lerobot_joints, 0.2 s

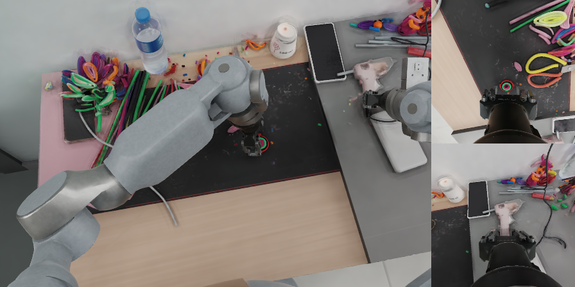R joints -137 -22 49 102 123 -1 26, 433 -462 32, 45 -11 -89, -25 -97 0, 28. L joints 24 -87 37 -73 -150 -42 -78, 389 -175 15, -9 -24 -97, 94 -33 0, 59. Camera 104 -2 989, 30 -7 -95, -23 -97 0
{"right_j1.pos": -137.4, "right_j2.pos": -22.0, "right_j3.pos": 49.4, "right_j4.pos": 102.5, "right_j5.pos": 123.5, "right_j6.pos": -0.6, "right_j7.pos": 25.5, "right_grip.pos": 28, "left_j1.pos": 23.6, "left_j2.pos": -87.2, "left_j3.pos": 36.6, "left_j4.pos": -72.8, "left_j5.pos": -150.4, "left_j6.pos": -42.0, "left_j7.pos": -77.9, "left_grip.pos": 58}

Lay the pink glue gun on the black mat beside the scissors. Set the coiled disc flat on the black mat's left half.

{"right_j1.pos": -137.4, "right_j2.pos": -22.0, "right_j3.pos": 49.4, "right_j4.pos": 102.5, "right_j5.pos": 123.5, "right_j6.pos": -0.6, "right_j7.pos": 25.5, "right_grip.pos": 0, "left_j1.pos": 24.4, "left_j2.pos": -86.9, "left_j3.pos": 36.2, "left_j4.pos": -73.3, "left_j5.pos": -150.0, "left_j6.pos": -42.8, "left_j7.pos": -77.1, "left_grip.pos": 58}
